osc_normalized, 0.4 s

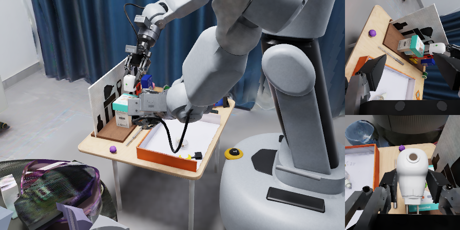R 525 58 177, 4 75 -66, 100 -8 -4, 39. L 386 271 212, 71 -49 -50, 21 -53 82, 72. Camera -54 1102 756, 32 -80 -51, -93 -36 -1

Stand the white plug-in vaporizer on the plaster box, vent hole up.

[0.071, 0.057, -0.086, -0.039, -0.026, 0.102, 1.00, 0.000, 0.005, -0.003, 0.000, 0.000, 0.000, -0.47]
